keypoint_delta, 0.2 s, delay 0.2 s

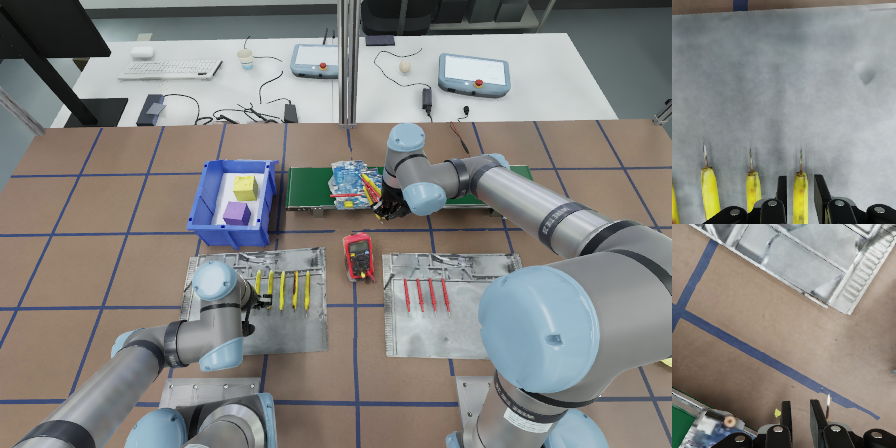R 144 834 507, 0 100 0, -86 0 -50, 17. L -239 898 257, 0 99 13, -100 0 -1, 22. Camera 930, -1 87 50, 100 1 0

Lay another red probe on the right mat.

R486500526504501503496501499 L500368566504503470495503469
